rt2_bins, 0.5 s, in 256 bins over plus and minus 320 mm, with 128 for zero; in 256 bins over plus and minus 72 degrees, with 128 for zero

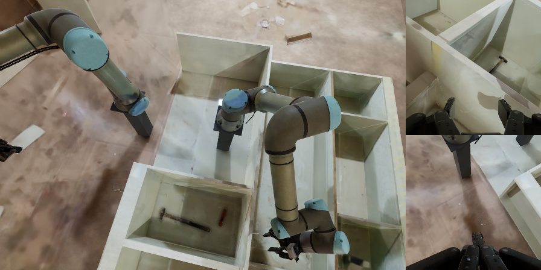R 465 -477 790, -23 13 -97, 50 87 0, 0. L 584 577 475, 18 -62 -76, -81 -53 24, 61. Camera 574 270 1586, -37 -8 -93, -21 98 0

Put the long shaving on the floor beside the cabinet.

0 128 128 128 128 128 128 255 130 146 43 120 108 111 76
